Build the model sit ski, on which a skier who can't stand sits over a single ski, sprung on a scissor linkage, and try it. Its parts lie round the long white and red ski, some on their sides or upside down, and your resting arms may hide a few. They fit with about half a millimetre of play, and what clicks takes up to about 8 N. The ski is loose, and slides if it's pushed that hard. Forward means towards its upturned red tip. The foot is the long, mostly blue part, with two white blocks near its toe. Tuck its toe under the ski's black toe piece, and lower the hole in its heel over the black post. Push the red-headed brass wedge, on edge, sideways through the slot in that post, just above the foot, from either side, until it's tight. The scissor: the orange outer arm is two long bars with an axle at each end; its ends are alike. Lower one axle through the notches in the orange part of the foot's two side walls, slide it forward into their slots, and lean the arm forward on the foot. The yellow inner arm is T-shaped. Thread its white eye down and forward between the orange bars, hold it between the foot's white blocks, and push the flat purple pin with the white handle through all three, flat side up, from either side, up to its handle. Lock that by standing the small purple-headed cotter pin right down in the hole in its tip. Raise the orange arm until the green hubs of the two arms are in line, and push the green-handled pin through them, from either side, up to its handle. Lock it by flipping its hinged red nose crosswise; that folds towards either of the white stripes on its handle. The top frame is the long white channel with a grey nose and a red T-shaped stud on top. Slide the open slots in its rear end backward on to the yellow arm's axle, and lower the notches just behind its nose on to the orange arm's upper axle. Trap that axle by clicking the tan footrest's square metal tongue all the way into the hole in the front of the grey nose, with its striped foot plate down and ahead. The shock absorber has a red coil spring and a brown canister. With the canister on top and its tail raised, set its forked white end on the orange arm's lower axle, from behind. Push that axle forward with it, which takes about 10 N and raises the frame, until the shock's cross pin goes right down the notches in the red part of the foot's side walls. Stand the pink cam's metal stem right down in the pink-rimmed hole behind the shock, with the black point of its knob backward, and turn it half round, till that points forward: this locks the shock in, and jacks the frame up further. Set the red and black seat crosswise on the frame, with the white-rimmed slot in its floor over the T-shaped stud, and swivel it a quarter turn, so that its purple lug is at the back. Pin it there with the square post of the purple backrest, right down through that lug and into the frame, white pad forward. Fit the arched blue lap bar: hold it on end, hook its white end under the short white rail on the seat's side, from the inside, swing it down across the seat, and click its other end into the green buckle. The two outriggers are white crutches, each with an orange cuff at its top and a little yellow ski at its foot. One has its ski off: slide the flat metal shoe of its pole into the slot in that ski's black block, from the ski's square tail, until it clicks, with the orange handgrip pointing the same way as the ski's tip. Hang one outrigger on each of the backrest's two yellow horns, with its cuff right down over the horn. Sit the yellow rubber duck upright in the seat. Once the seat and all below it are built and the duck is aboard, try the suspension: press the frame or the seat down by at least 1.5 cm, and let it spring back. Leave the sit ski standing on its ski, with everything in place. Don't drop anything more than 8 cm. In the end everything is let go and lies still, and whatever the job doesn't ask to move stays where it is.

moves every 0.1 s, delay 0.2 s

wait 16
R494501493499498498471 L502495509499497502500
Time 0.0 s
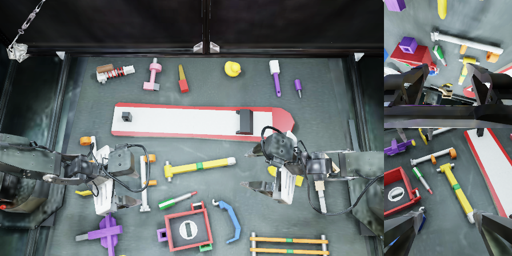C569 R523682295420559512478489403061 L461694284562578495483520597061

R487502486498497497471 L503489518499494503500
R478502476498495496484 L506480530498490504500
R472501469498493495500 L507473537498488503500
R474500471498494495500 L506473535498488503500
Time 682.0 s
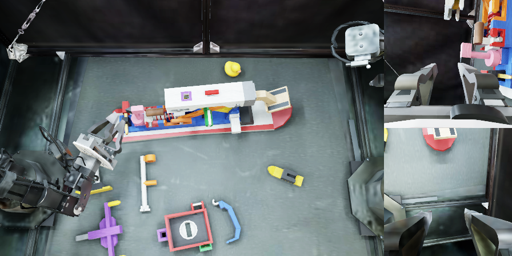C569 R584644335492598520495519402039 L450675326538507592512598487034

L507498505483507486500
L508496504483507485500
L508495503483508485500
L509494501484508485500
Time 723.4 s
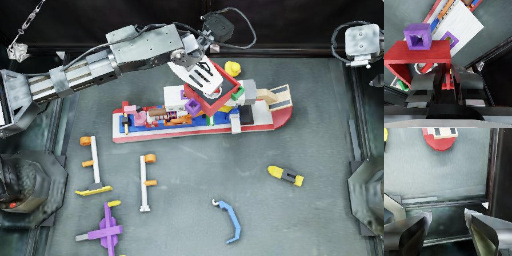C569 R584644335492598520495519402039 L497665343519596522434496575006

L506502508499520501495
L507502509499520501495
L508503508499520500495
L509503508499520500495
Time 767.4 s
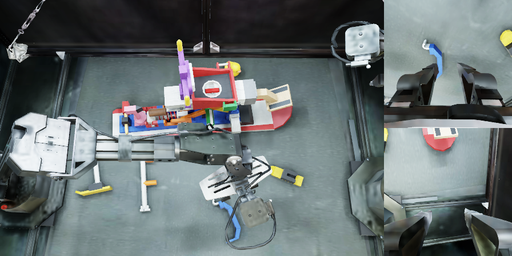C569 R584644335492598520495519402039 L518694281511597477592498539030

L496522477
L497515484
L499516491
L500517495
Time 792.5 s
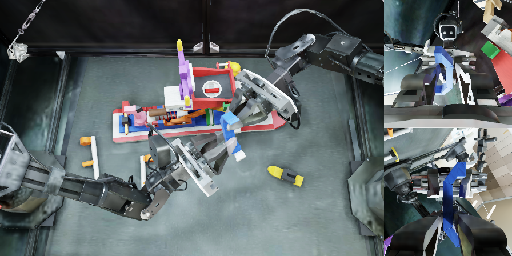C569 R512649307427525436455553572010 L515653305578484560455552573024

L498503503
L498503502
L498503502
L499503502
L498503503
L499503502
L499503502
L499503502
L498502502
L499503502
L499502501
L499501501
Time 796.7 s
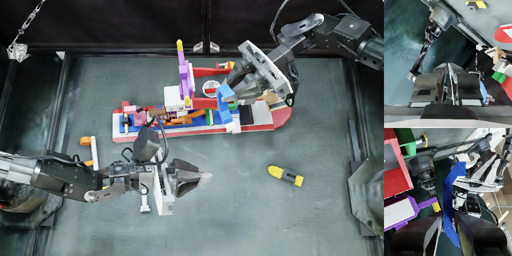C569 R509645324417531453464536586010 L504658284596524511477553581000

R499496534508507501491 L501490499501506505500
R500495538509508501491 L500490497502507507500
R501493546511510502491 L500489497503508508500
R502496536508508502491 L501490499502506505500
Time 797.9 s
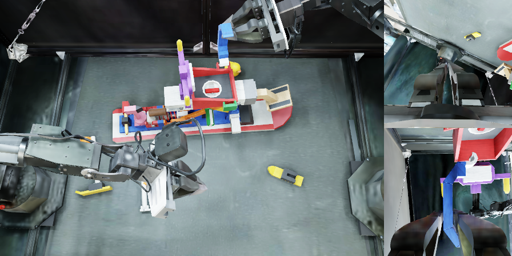C569 R511638356407534484486507599010 L500657278581558490485536592000

R501510508 L499495503506503510500
R501512506 L499494502507503510500
R501513504 L498495499509505513500
R502513505 L497495498511505517500
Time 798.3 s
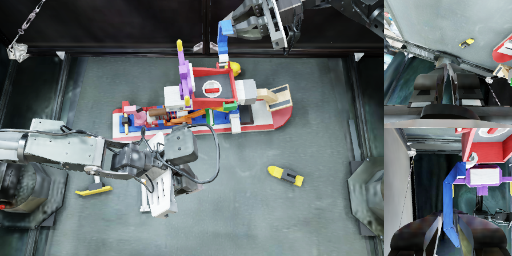C569 R510639358407534486487505599010 L499657279571570492485525596000

R501512504 L496494499512505518500
R502510505 L496492500511503515500
R502509505 L496491503510501512500
R502508505 L497489504509500511500
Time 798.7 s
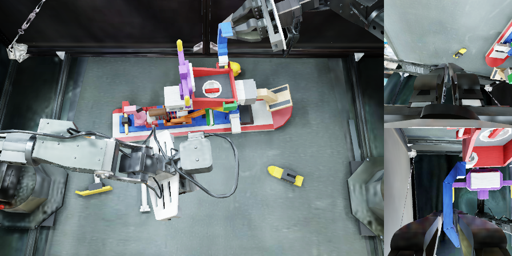C569 R510641358407534486487505599010 L496657280554584500487508599000

R501506504 L499490502506500507500
R501506504 L500493500503500503500
R502505503 L502494499
R502505502 L502494499
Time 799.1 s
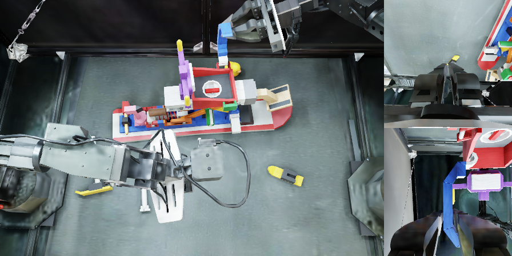C569 R510642358407534486487505599010 L495656281544589507488498599000

R502505503 L503494499
R501504502 L503494499
R502503503 L503494499
R501503502 L503494499
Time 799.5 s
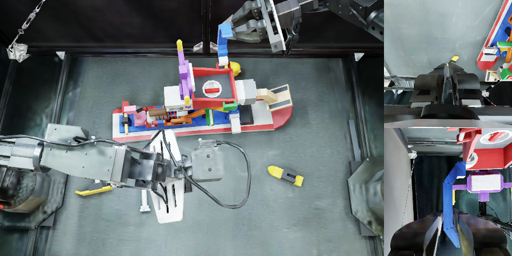C569 R511642358407534486487505599010 L495656281544589507488498599000

R502504503 L503494499
R502503503 L503494499
R501504503 L502495499
R501504503 L501497499
R501504502 L501497499
R502504503 L501497499
R502504503 L501497498
R501504502 L501497499
R501504503 L501496499
R501503502 L501497499
R502504503 L501497499
R501503502 L501497499
R501504503 L501498499
R501503502 L501497499
R501504503 L501497500
R501504503
R501503503
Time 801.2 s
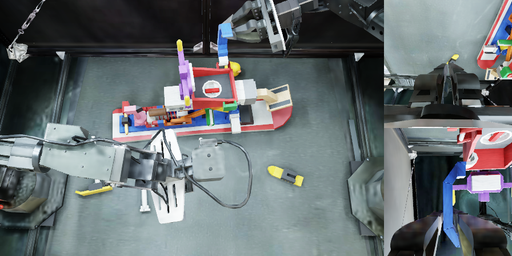C569 R511642358407534486487505599010 L496655281545589507487498599000

R501504503
R501504502
R502503503
R501503502
R501503502
R501503502
R502503503
R502503503
R501504502
R501502502
R501504502
R501504502
R501503502
R501504502
R501506502
R501507502
R501506502
R500505501
R500506501
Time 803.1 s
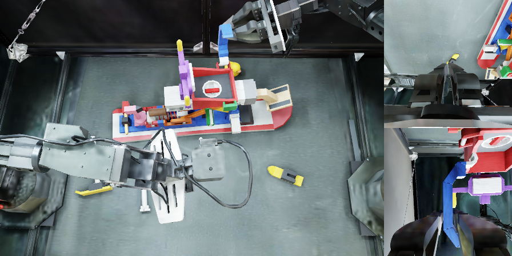C569 R511644359407534486487505599010 L496654281545589507487498599000

R500506501
R500504500
R501502501
hold
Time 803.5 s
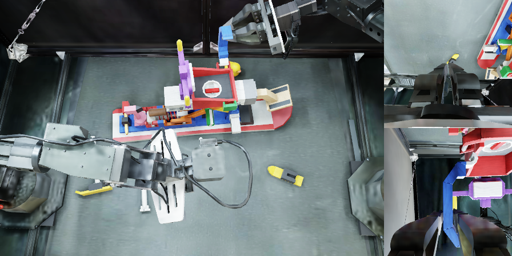C569 R511646359407535487488505599010 L496654281545589507487498599000

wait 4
R499501499
R499501500
R499502499
R499504500
R499504500
R499503499
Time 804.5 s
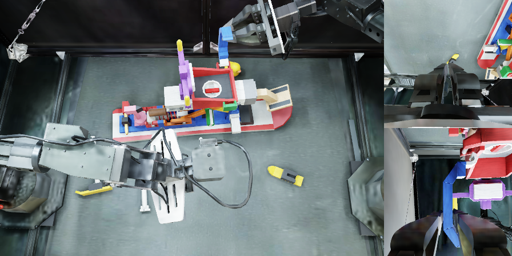C569 R511647359407535487488505599010 L496654281545589507487498599000

R499505499
R499504499
R499503499
R499504499
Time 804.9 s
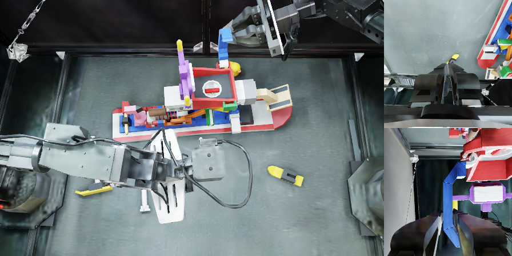C569 R511648359407535487488505599010 L496654281545589507487498599000

R499504499
R499505499
R499502499
hold
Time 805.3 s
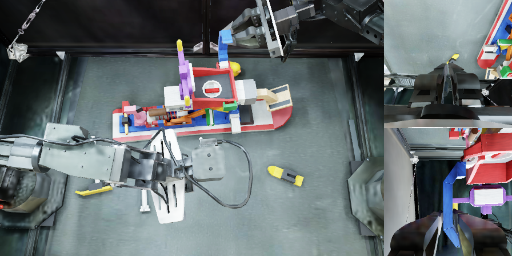C569 R511649359407535487488505599010 L496654281545589507487498599000

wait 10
R499499501501501500491
R499499502502501500491
R499499503503500501491
R499499503504499501491
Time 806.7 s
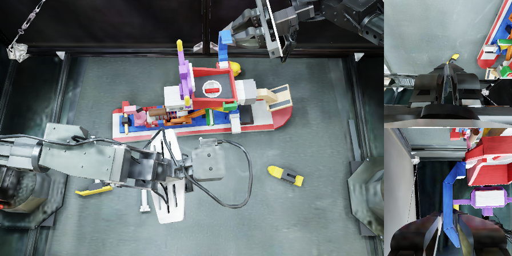C569 R511650360407535488489505599010 L496654281545589507487498599000

R500498497510500501491
R501496492517500502491
R501494487521500503491
R501494485522500503491
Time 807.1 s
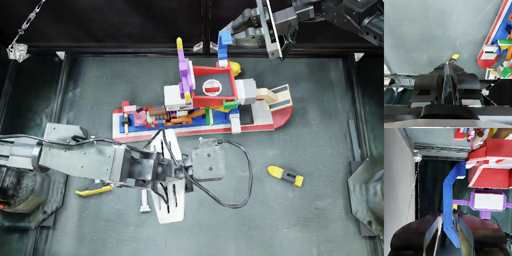C569 R511650359406534491488493599010 L496654281545589507487498599000

R501495485522501503491
R501496484522501503491
R502498484522501503491
R502498484522500503491
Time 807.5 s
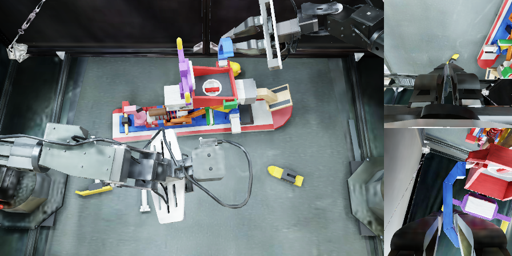C569 R512649355405532501490466593010 L496654281545589507487498599000

R501498490514500502491
R501498491512500502491
R501499491513500502491
R501499489514500502491
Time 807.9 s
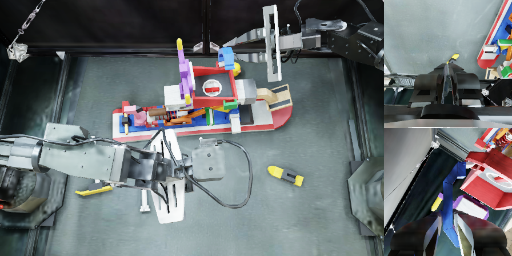C569 R512649351405529508491447584010 L496654281545589507487498599000

R500499493509500501491
R501500493508500501491
R501500493511500502491
R501500491513500502491
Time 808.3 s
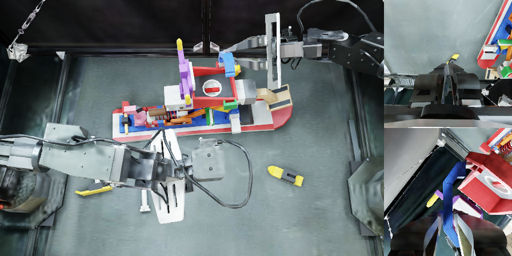C569 R512650349404527512492437577010 L496654281545589507487498599000

R500499493511500502491
R500499495506500501491
R500498497
R500498498
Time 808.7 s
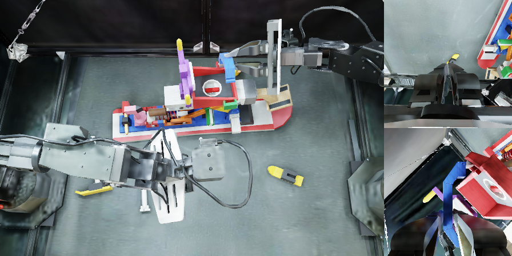C569 R512650347404523515493428569010 L496654281545589507487498599000

R500497498
R500498498
R500497498
R500498498
R500498498
R500498499
R500498499
hold
R500498499
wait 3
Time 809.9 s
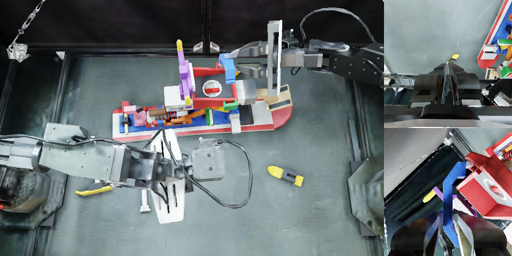C569 R513650347404523515493427568010 L496654281545589507487498599000

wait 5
R500502496508500501491
R501505491516500502491
R502506490518501503491
R502507491516502503491
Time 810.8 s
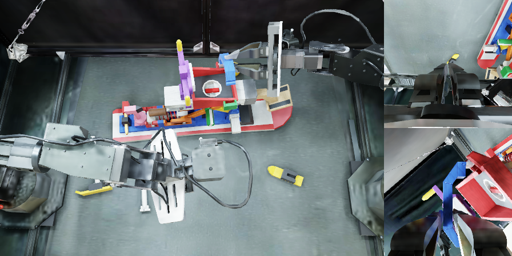C569 R512651345404521517493420559010 L496654281545589507487498599000

R501507492516502504491
R502507493516501504491
R502509493515501504491
R501509494515501503491
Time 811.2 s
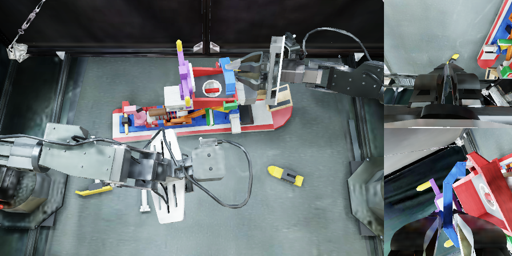C569 R513653342403514522496408538010 L496654281545589507487498599000

R501508497509501502491
R500506499505501502491
R501506500504501502491
R501506500504500501491
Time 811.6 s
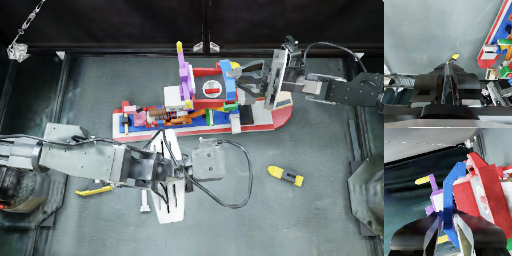C569 R513654340403508524498403524010 L496654281545589507487498599000

R500506500504500501491
R500507500504500501491
R500507500504501501491
R501507499504501501491
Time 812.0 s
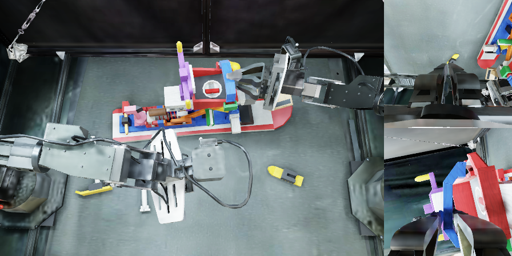C569 R513655339403505524499402517010 L496654281545589507487498599000

R500506499504500501491
R500507499504500501491
R501507500505500501491
R501507499505500501491
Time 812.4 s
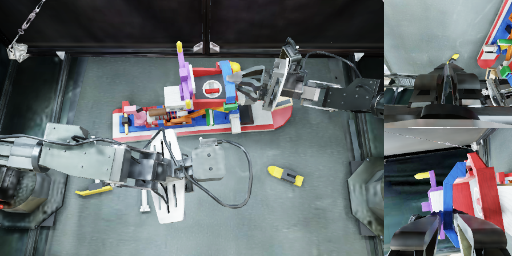C569 R513656339403503525500401511010 L496654281545589507487498599000

R500507500504500501491
R500506500
R500506500
R500505500
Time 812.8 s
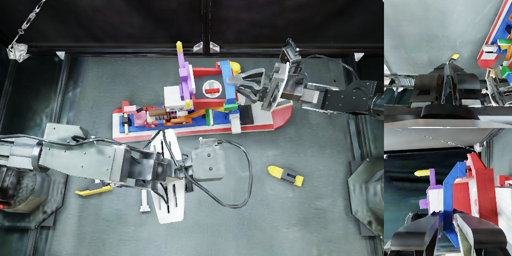C569 R513657338403500525501400505010 L496654281545589507487498599000

R501505501
R501505501
R501504501
R500504501
R500504501
R500504501
R500504501
R500504501
R500504500
R501505501
R501502501
R500499500
R500498501500500499514
R500499500500500500511
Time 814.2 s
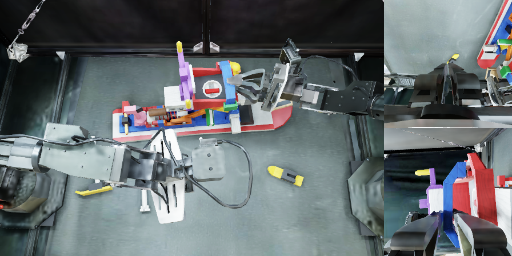C569 R513658338403500525501400505010 L496654281545589507487498599000

R500499501500501500508
hold
hold
hold
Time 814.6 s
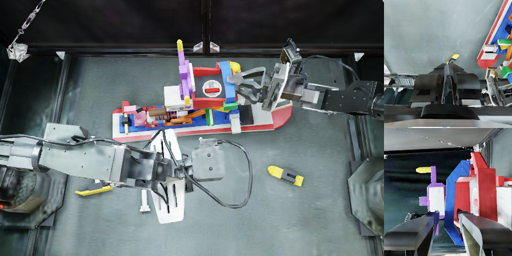C569 R514657339403501525501400505020 L496654281545589507487498599000

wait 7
R504500499
R508500498
R513500497
R516500498
R518501499
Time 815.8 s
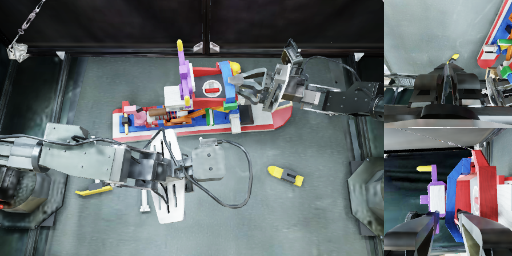C569 R515657337403500525501400504020 L496654281545589507487498599000

R518501500
R519501499
R519501499
R525502494499498500500
